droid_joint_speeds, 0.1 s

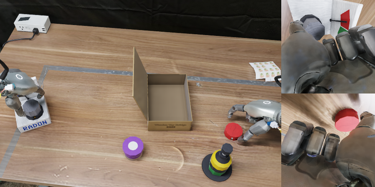R joints -40 -59 -31 -86 -22 24 21, 527 -225 32, -7 25 -96, -96 -27 -1, 78, tips -53 -123 233, -50 -214 234, -13 -144 130, 6 -146 130, 25 -150 123. L joints 43 82 26 -88 38 -29 -13, 519 464 88, 8 24 -97, 95 -32 -1, 67, tips -44 126 238, -44 203 237, -12 143 138, 9 144 134, 28 149 125. Camera 25 52 849, 60 6 -80, 9 -100 0

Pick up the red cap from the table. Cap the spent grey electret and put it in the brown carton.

[0.01, 0.05, -0.03, 0.05, -0.05, 0.02, -0.05, 0.15, 0.000, 0.000, 0.000, 0.000, 0.000, 0.000, 0.000, 0.000, 0.000, 0.000, 0.000, 0.000, 0.000, 0.000, 0.000, 0.31, -0.35, -0.60, 0.17, 0.31, -0.26, -0.19, 0.26, 0.000, 0.000, 0.000, 0.000, 0.000, 0.000, 0.000, 0.000, 0.000, 0.000, 0.000, 0.000, 0.000, 0.000, 0.000]
